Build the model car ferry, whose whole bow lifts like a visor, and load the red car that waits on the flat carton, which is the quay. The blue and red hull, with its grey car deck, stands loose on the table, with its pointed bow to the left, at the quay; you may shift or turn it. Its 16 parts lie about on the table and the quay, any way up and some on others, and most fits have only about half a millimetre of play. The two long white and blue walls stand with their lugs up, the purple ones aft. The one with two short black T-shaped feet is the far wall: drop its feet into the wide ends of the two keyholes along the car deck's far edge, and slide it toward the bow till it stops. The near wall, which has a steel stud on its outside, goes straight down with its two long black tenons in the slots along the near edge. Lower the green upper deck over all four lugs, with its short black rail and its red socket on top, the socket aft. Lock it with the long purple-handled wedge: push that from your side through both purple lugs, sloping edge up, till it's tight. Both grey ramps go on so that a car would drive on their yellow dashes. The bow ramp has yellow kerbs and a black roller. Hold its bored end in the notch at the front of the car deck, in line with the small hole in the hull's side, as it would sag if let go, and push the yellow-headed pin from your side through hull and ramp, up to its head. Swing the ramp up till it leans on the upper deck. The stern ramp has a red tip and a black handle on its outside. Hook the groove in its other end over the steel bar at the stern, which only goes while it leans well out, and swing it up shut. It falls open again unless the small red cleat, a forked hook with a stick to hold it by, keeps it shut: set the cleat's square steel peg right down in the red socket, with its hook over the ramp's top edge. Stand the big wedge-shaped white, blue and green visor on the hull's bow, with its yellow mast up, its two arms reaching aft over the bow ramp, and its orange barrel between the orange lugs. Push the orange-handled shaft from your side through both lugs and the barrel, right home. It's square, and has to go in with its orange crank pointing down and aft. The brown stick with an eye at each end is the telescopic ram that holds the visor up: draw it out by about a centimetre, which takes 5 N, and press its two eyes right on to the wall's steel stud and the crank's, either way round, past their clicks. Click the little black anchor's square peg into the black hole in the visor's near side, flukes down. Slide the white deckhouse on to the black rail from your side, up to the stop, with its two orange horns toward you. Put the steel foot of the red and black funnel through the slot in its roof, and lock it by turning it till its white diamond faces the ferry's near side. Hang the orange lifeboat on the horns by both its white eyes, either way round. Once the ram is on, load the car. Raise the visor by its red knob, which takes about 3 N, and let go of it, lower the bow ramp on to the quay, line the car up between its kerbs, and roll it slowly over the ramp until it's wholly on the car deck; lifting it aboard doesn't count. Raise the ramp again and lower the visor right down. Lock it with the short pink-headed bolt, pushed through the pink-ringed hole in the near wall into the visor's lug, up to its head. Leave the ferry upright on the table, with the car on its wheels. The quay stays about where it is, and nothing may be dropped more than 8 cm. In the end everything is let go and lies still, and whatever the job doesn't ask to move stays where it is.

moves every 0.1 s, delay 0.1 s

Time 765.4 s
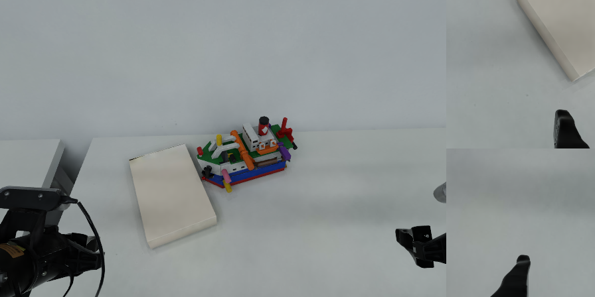C547 R576605301496579561600500507080 L440604300508579560599500487026

R500499502
R500499502
R500499502
hold
hold
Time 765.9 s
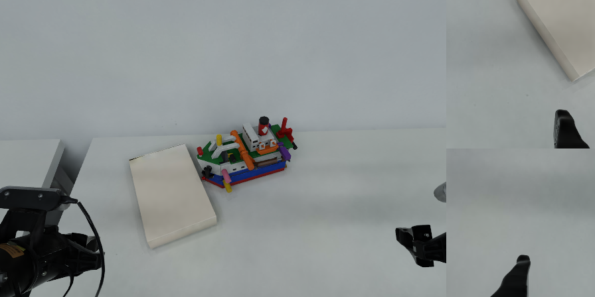C547 R576605301496579562600500507080 L440604300508579560599500487026

hold
hold
hold
hold
hold
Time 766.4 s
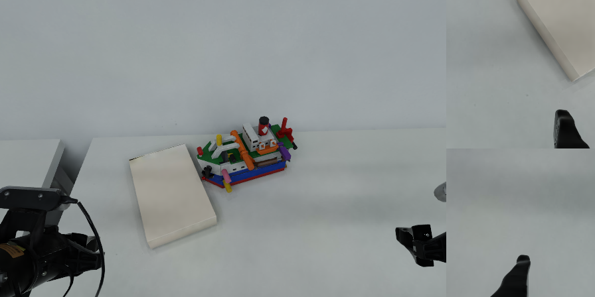C547 R576605301496579562600500507080 L440604300508579560599500487026

hold
hold
hold
hold
hold
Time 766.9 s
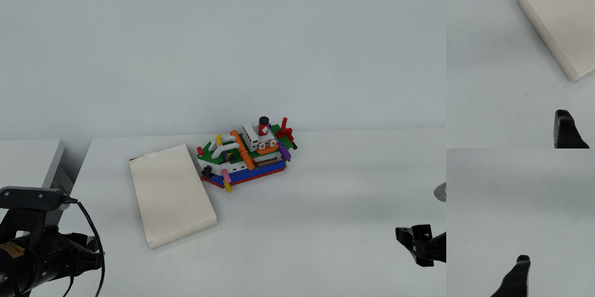C547 R576605301496579562600500507080 L440604300508579560599500487026

hold
hold
hold
hold
hold
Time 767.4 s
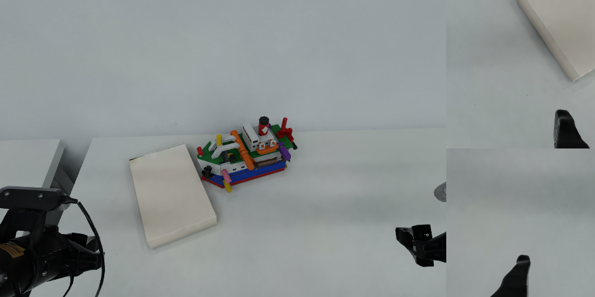C547 R576605301496579562600500507080 L440604300508579560599500487026

done
